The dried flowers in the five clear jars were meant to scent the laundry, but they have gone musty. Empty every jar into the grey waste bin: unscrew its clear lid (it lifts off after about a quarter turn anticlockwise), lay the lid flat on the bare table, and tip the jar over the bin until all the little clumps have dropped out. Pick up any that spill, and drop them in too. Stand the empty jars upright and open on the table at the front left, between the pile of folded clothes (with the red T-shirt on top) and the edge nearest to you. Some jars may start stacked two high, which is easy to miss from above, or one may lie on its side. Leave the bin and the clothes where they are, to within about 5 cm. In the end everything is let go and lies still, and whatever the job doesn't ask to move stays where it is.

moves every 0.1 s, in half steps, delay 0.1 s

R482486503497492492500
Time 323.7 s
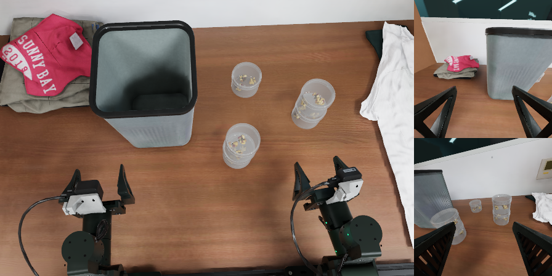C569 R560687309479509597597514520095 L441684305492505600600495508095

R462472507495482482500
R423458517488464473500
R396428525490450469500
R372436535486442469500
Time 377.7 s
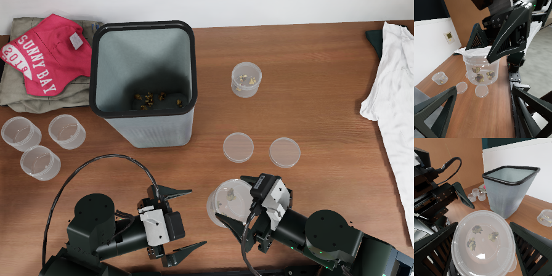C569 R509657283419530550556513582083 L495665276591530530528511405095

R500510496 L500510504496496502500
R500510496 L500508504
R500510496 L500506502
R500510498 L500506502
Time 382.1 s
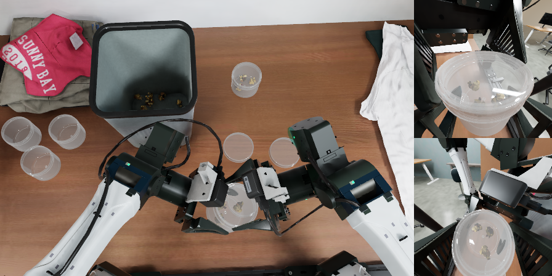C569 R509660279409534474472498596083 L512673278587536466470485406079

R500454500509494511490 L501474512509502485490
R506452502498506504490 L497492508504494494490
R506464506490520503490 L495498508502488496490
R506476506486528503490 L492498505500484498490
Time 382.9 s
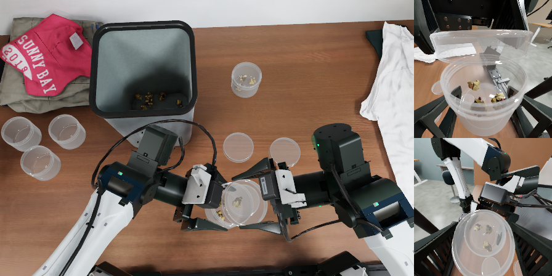C569 R513655280405530491489494599083 L510672280591535476477495403079

R579524575458564499490 L434448563507458514490
R580536613458572497490 L424422584505448516490
R576560633461572493490 L423388596501444508490
R570582643461572489490 L429370597492446503490
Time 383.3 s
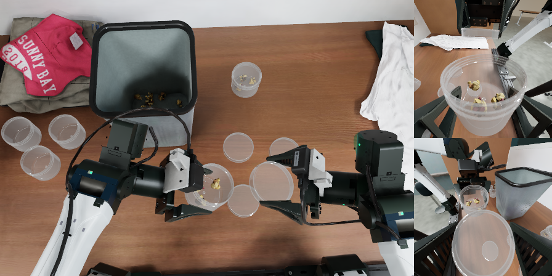C569 R527657293407531522525507596083 L499667289590544497501491400079

R562604636463568487490 L439360599479450491490
R555614630467566484490 L445360600469452482490
R555624624471568484490 L446378612454452473490
R555626624475568484490 L447390622444452468490
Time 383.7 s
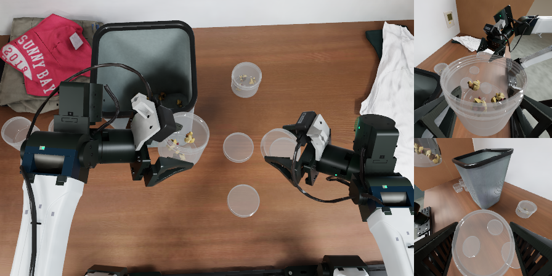C569 R536674319424542550559513580083 L488644309588543520532478408079

R555630620477570484490 L445416634429452461490
R555632618479570483490 L444432640421452456490
R558632614483572483490 L447448628410452452490
R560632612487574483490 L454456612402452449490
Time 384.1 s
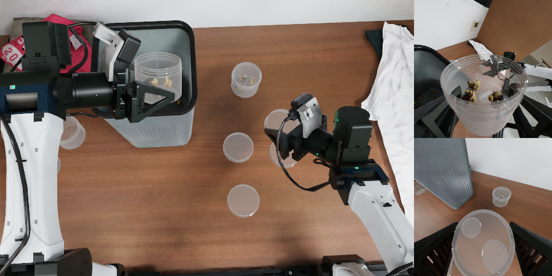C569 R542691336443549566579510560083 L480636331588539528547445431079

R559618618495574486490 L469464568394452447490
R555604626501574488490 L480468535386452446490
R544600607503562492490 L491470509380452446490
R533586594506550494490 L494472502376452447490
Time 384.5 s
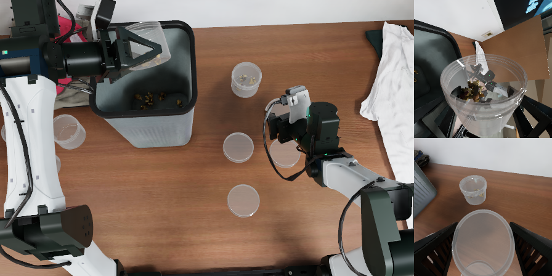C569 R548714356474553581596503529083 L475634343588536532540409490079

R524576552504534496490 L494478500374452445490
R518576521498522498490 L492482503372452445490
R512554505498514500490 L492482503376454447490
R508540499496508500490 L492484503382456450490
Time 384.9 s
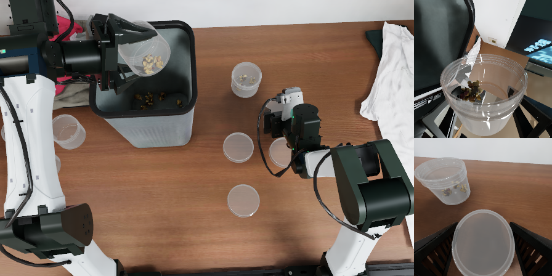C569 R551725361485553583598500518083 L475633343588535531518414548079

R506524498498506500514 L494486502409464460490
R504516498498504500513 L494488502434474471490
R504502498498504500511 L496492502461484483490
R504490498 L496496502477490490490
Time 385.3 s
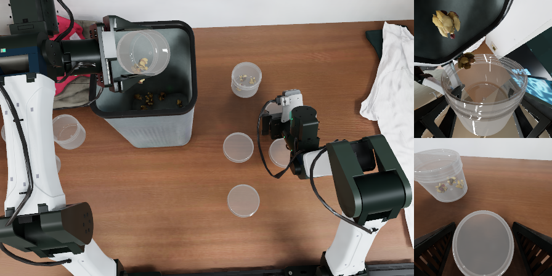C569 R551727361486553583599500517094 L475633344588535531493445583079

R497448508502504502500 L498500502490496495490
R492400523510502503500 L498502502494498498490
R465360541512498503500 L496502502
R440340556512492503500 L494502502
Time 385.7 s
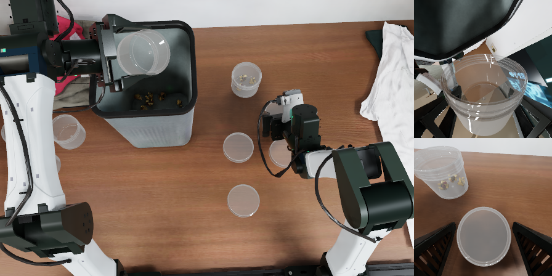C569 R551724359486558580599500517094 L475633344588536531491449585079

R412350566508486503500 L494500502
R401368567504484502500 L494500502
R414412558502486502500 L494500502
R429444551502488502500 L494500502
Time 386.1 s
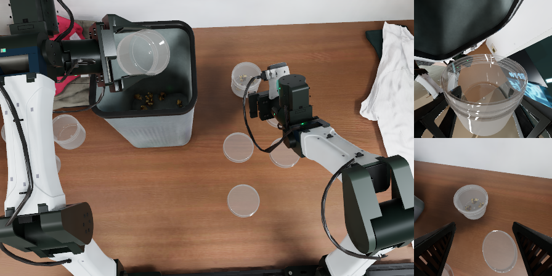C569 R537706367479561577596500526094 L475633344588536531491449585079

R461492537 L496500502
R478524524496496498500 L496500502
R487520515 L496500502
R489502517 L496500502
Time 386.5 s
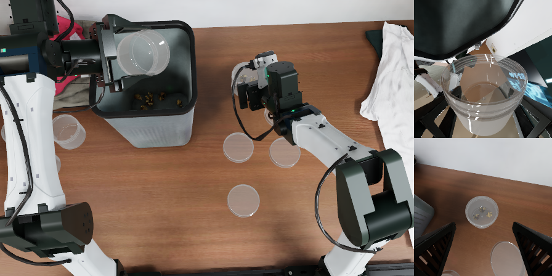C569 R532704370477562575595500530094 L475633344588536531491449585079

R489490517 L496500502
R489488517
R489488517
R489488517
R489488517 L500496500
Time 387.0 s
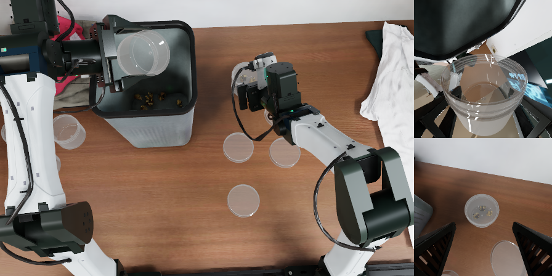C569 R532705370477563575595500530094 L475634344588536531490450586079

R489488517 L500494500
R491492515 L500492500
R495498508 L500492500
R498500504 L500492500
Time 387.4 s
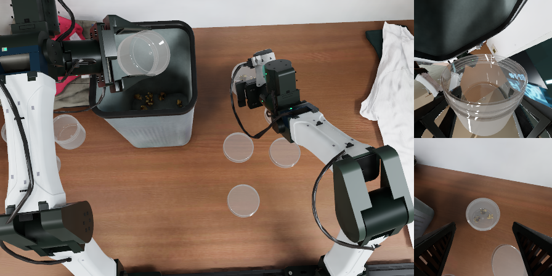C569 R531704372476561575595500530094 L475634344588536531490451586079

R498498504 L500490498
R498498504 L500490498
R498498504 L500490498
L500490498
L500490498
L500490498
L500490498
L500492498
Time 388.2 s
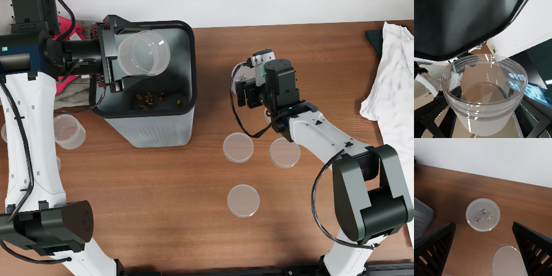C569 R530704372476561575595500530094 L475634344588536530490450586079

L500494498
L500494498
L500496498
R497506510504502502500 L477492482525500512490
R493512521508504503500 L453490465550502527490
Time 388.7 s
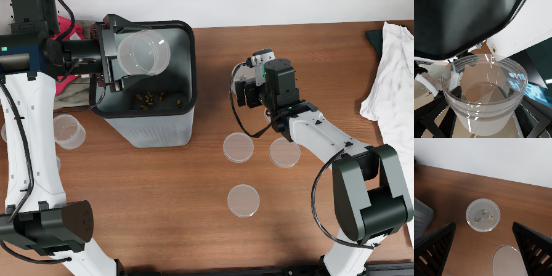C569 R530704373476561576595500530094 L475634344588536531491450586079

R492538527506504504500 L421490429573500541490
R494558527504504502500 L401484401592500554490
R494560530508504503500 L396490387601500561490
R493552537515504507500 L398502385603500565490
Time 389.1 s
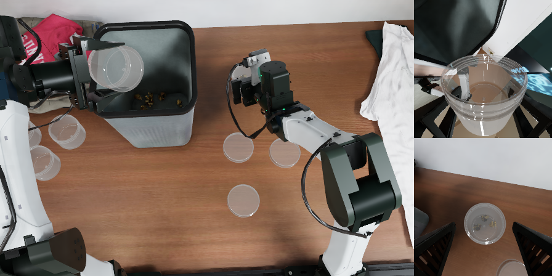C569 R528710378475556579595500531094 L461633334581537545498425566079

R494534534519504507500 L398534397597500569490
R496526528519504507500 L399552409596498575490
R499514518512504505500 L408580422588498578490
R503510508504504504500 L415596432582498582490
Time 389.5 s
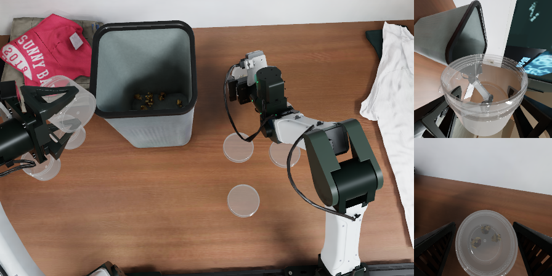C569 R526715384473544585595500531094 L442638317564535568521406528079

R504506502500504502460 L428618449574502583490
R506500502500504502460 L437634462568504585490
R506498502500502502460 L450648475560506584490
R506494502500504502460 L459656481554508582490
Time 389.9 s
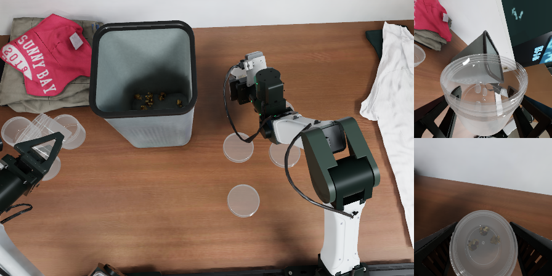C569 R525715385472543586595500531083 L425662309545529584561421495079

R506470500502504502460 L469660484546508581490
R506448500 L473662484542508579490
R506420498 L475664484533508576490
R508392493504504504490 L479666483527506572490
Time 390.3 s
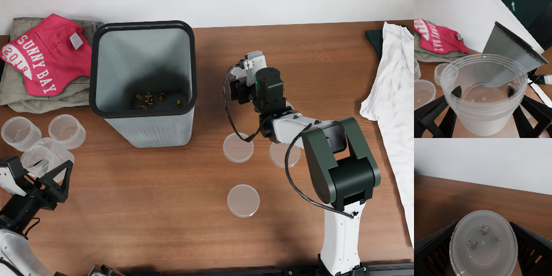C569 R526715384473546585595500531083 L418685308535525590586454479079

R506384500510504505490 L485654483521504569490
R504384504515504507490 L493644480514502561490
R507428489508504505490 L501622482507500542490
R510470473500504502490 L509606483502498524490
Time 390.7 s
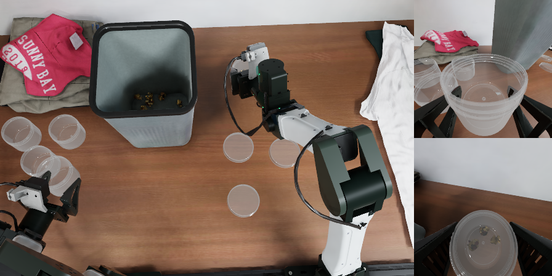C569 R526705384473545585595500531083 L412709307527524593596492474079

R508470447496502502490 L513584487499498510490
R506462421494502502490 L517572487
R501438404498500504490 L517552489
R499422396502500506490 L515538489
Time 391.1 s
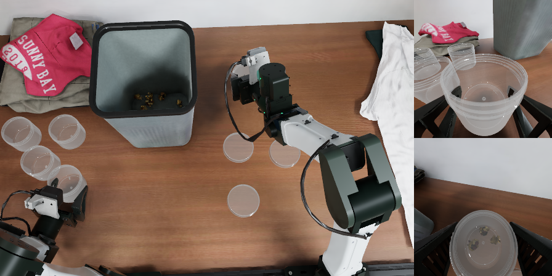C569 R525703376472548583595500532083 L412722306525524594597501474079

R500424390501500508490 L513522491496500500517
R504434389499500508490 L511514491496500500517
R506442389499500508490 L502496496503502508515
R506446389500500506490 L490480499507504514500
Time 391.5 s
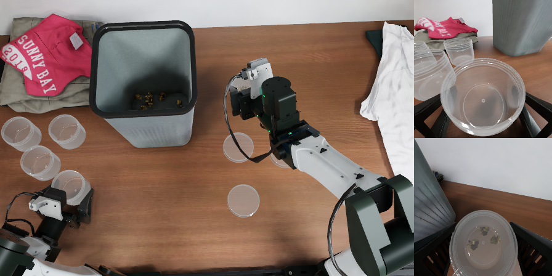C569 R523689358467546582593502537083 L413725305525525593597500474095

R506448389500500506490 L485468489509504517500
R506450389501500508490 L482456479510504523500
R508452391503500508490 L484446469510504527500
R508454393503500508490 L481442463512504531500
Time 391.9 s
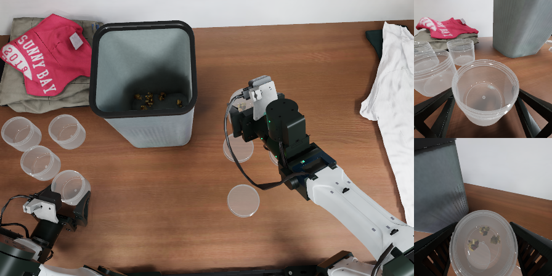C569 R521680343462545581591503541083 L412722303526525593596496474095

R511458395503500508490 L483442461509504537500
R511460397503498510490 L485446461505506540500
R511462399503498510490 L522432472501516544500
R511464399503496510490 L553422484499526546500
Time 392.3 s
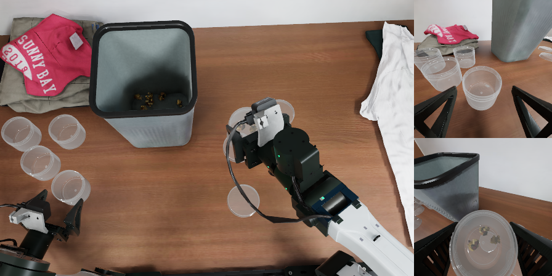C569 R519669323455540580588505547083 L412711295527525593596495473095

R511448401507496512490 L594414493497534542500
R511432405509496515490 L614414500494540534500
R513432407509494515490 L634418498492544523500
R516430411509492517490 L640422494491546513500
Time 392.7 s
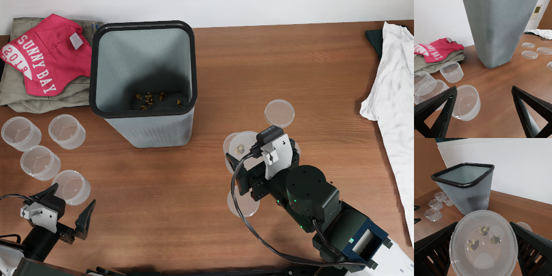C569 R517661307447536576583507555083 L427696294539531587590506457095

R514428411509490519490 L640426488490546505500
R514432413509488517490 L639428482488546499500
R508448421507486516490 L635426478490546497500
R507458433505484514490 L631424475490546495500
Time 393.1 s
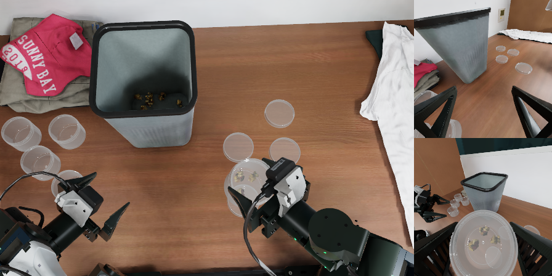C569 R516651290434528569574509567083 L452681293561534571573511432095

R505482462503492510490 L626424467487546491500
R505496482501498508490 L622424461485546487500
R508500497500504506490 L615426458485546487500
R510502503498504506490 L611428458483544487500
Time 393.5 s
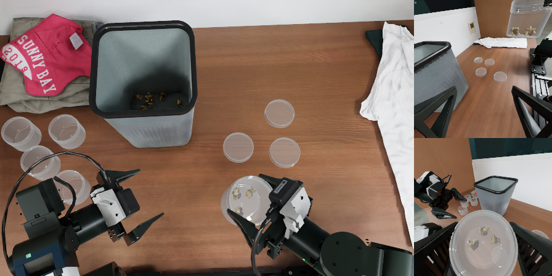C569 R515648282427525563567509574083 L474667287582532547545515412095

R510504505498506506490 L608440464481538489500
R510504503498504506490 L604454471479532491500
R510506503498504504490 L589482478478520496500
R510506503498504504490 L573504489480512499500
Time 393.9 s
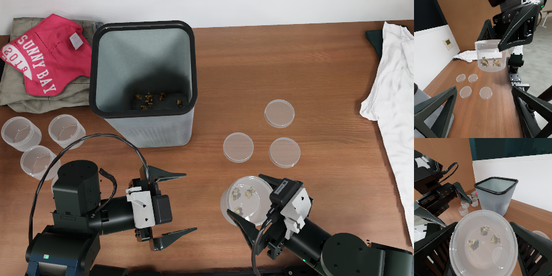C569 R515647282427524563567509574083 L496655279595527517514514402095

R508508501 L544516499484502501500
R508508501 L522522502486496503500
R508508503498504504490 L506526506490492505500
R510508503498504504490 L504524506492494505500
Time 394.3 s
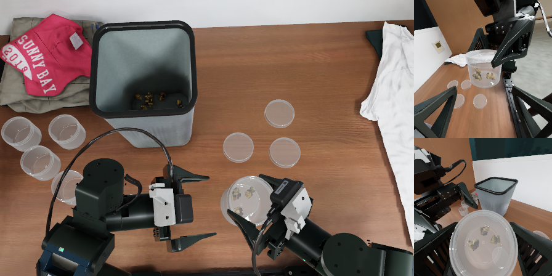C569 R515647282427524563567510574083 L501653278596526513511510401095

R510508503498504502490 L502524506494494504500
R508508503 L502522504496496504500
R508508503 L500522504496496504500
R508510503 L500522504
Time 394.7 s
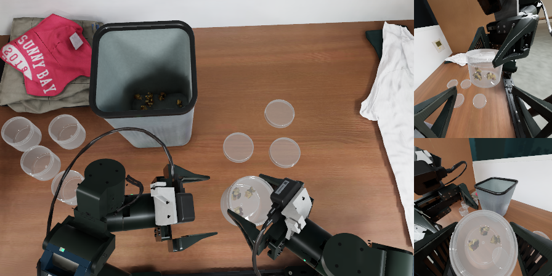C569 R515647282426524564567510574083 L502654279595527514512509401095

R508508501 L500522504
R508508501 L500522504
R508508503 L500522502
R510508503498506502490 L502516502
R508508503 L502508502
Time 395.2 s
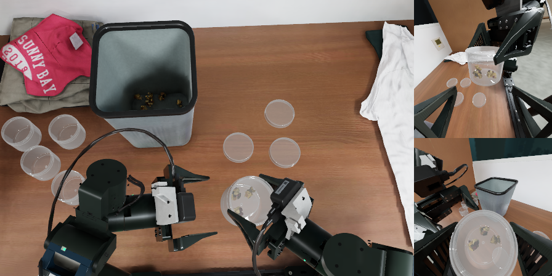C569 R515647282426524564567510574083 L502656279595528514512508401095

R510508505498506502490 L500506500
R510508505498504502490 L500506500
R508508505498504502490 L500504500
R508508503 L500504500
R508508501 L500504500
R508508501 L500504500
R508508501 L500504500
R508510501 L500504500
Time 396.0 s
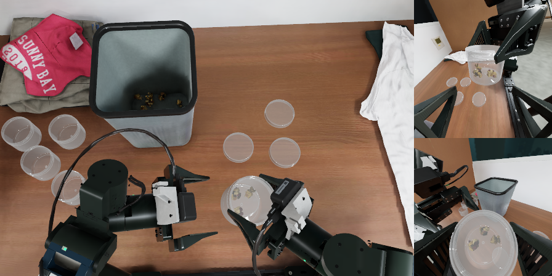C569 R515647282427523564567510574083 L502656279595529514513508401095

R508508501
R506510502
R504512502
R506512502
R506512504 L512500503500494498500
R506512504 L525498508500488496500
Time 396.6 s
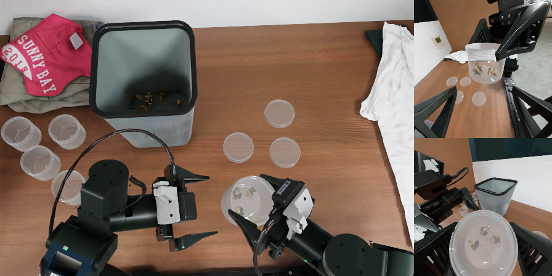C569 R515646282426523564567510574083 L502657279595528515513508401095

R504512502 L547506509496490494500
R504512502 L561510512495490492500
R506512502 L563518512494492496500
R506512504 L559524514490492501500
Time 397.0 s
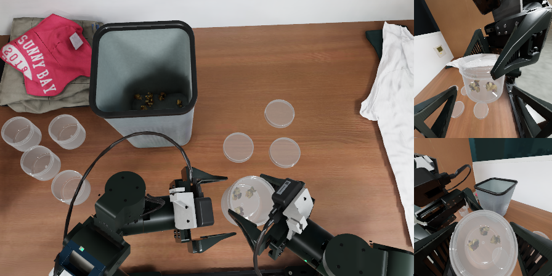C569 R515646282426523564567510574083 L513655278597521515512513402095

R504512504 L543524515490494505500
R504512502 L529518512494494502500
R504512502 L515510511496494502460
R504512502 L504502506498496500460
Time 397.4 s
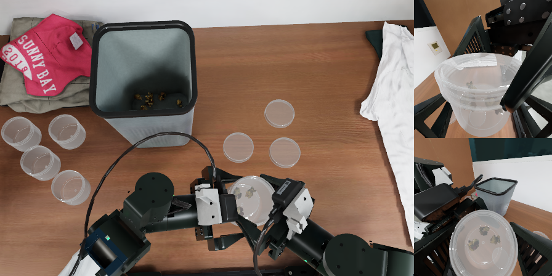C569 R515646282426523564567510574083 L519659280596523515513509401087

R502514500498500500490 L504500498500504500460
R498514494500494498490 L503496492500508500460
R489516485502480496490 L503484486502518498460
R482516475504466496490 L503472482504526498490
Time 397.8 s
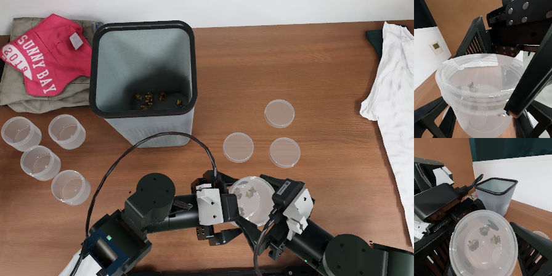C569 R515647282426523563567510574083 L519659280596523515513510401079

R480514469508450495490 L502468478502542496490
R477512462512436495490 L502466474504556496490
R477508456516426493490 L500468472504564494490
R474502450520418493490 L498466470505568490490
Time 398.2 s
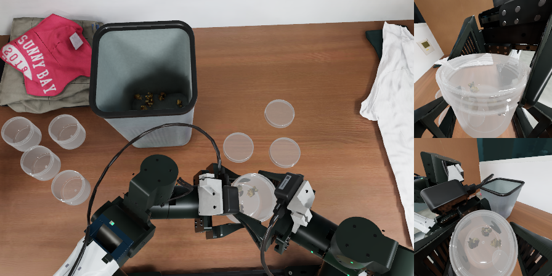C569 R515647283417521552555510583083 L519659281596527499498505400079

R478498441528412492490 L498468470507566487490
R484490439532408494490 L498468474509564483490
R488484441538404495490 L498460476511558479490
R492476446546402501490 L499456482512554475490
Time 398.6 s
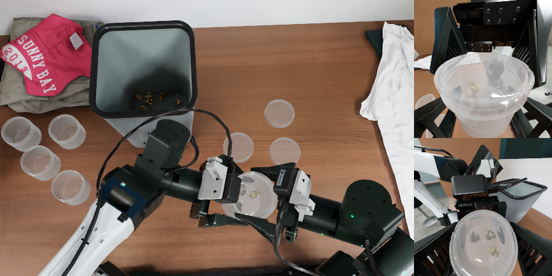C569 R515648282407524530531504595083 L519660280592531477476497403080

R495474460540412505490 L499454488512544473490
R498474472537426511490 L502454496512536471490
R499470482529448514490 L502454504510524473490
R501470492523466514490 L505454510510516473490
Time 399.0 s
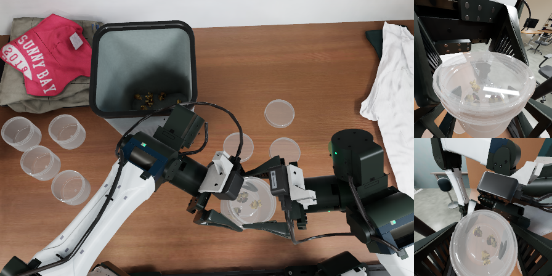C569 R514648279404527494493500600083 L518661277585529456457489410079

R504468494515482511490 L503470510507508479490
R506464496511490509490 L503488508501502484490
R508474501500506504490 L498492506499496492490
R508488505490518499490 L494496502496492498490
